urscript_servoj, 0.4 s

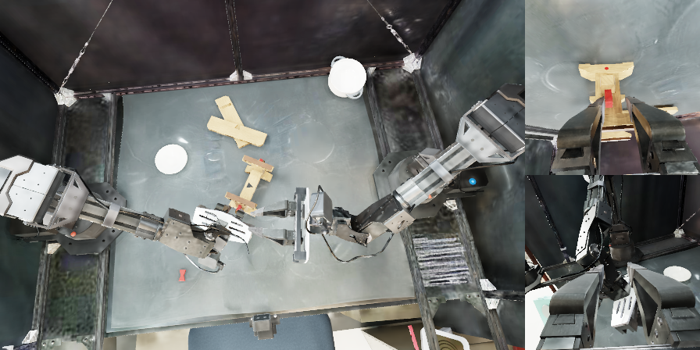R joints 31 -3 39 55 -54 -31, -108 -9 283, 17 98 3, 97 -17 -16, 26. L joints -21 17 17 37 60 77, -34 48 76, 47 -23 -85, 46 89 1, 23. Camera -222 -22 923, 31 -2 -95, -10 -99 -2
servoj([0.5446, -0.0483, 0.6819, 0.9568, -0.9407, -0.5466]) # right
rq_move(151) # right
servoj([-0.3602, 0.3019, 0.2992, 0.6516, 1.0471, 1.3460]) # left
rq_move(160) # left

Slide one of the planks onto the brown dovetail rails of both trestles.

rq_move(148) # right
servoj([-0.3154, 0.0198, 0.3916, 0.5388, 1.1016, 1.3356]) # left
rq_move(0) # left
